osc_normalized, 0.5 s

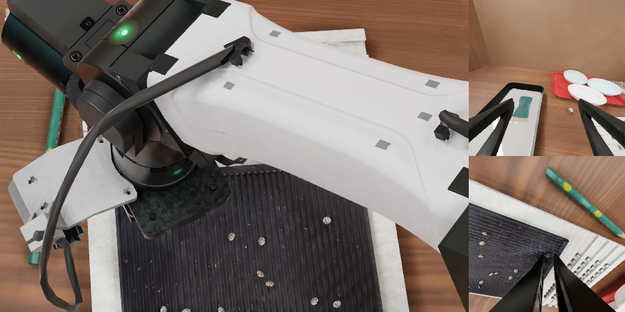R 213 21 47, 2 2 -100, 87 48 3, 15. L 243 265 178, 100 5 -9, 6 -99 11, 95. Camera 4 8 730, 33 -7 -94, 1 -100 7

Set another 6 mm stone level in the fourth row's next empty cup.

[-0.002, 0.003, 0.001, 0.004, -0.005, -0.004, 0.70, 0.000, 0.000, 0.000, 0.000, 0.000, 0.000, -1.00]
